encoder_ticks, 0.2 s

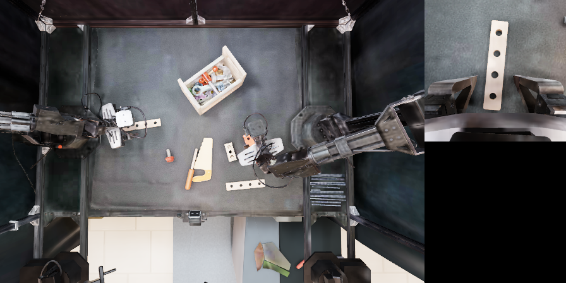R joints 27 -5 47 -26 52 113, -46 -207 44, 33 14 -93, -35 94 2, 29. L joints 0 -21 73 26 13 -39, 24 241 14, 10 -43 -89, -97 -25 1, 58. Camera -65 -60 817, 4 0 -100, 0 -100 0
2356,1986,2579,1751,2640,3336,29,2052,1811,2873,2348,2200,1605,58

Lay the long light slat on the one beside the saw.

2361,1991,2578,1751,2646,3335,14,2052,1816,2881,2343,2203,1610,58
